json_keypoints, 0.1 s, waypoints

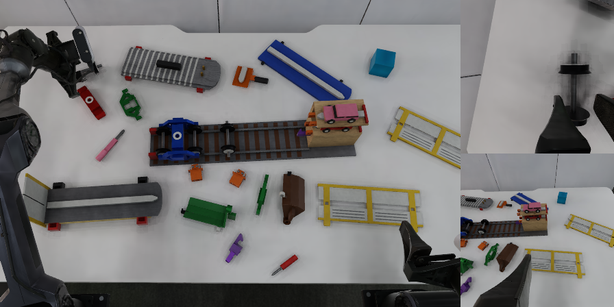R 113 -308 289, 84 3 -55, 2 -100 -2, 99. L 587 394 36, 40 -12 -91, -88 -33 -34, 39. Camera 11 5 845, 38 0 -92, -2 -100 -1
{"right": {"points": [12.5, -311.3, 354.7, 111.9, -248.4, 290.5, 114.2, -367.6, 288.0]}, "left": {"points": [539.3, 408.2, 144.7, 560.9, 383.7, 25.5, 613.2, 403.5, 45.7]}}

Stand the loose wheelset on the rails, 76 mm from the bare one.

{"left": {"points": [545.5, 404.0, 136.0, 567.7, 380.0, 16.9, 619.2, 399.9, 36.9]}}
